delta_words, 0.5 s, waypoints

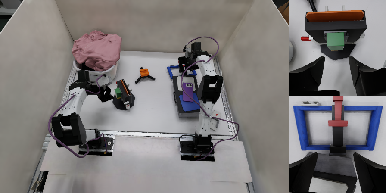R 322 906 731, -14 88 45, 97 4 22, 81. L -190 834 483, 76 55 36, 43 -1 -90, 58. Camera 988, 2 87 48, 100 -2 0

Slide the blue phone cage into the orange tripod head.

R down 1 away 1 tipaway 0 close 9 L right 0 tipaway 0 open 1
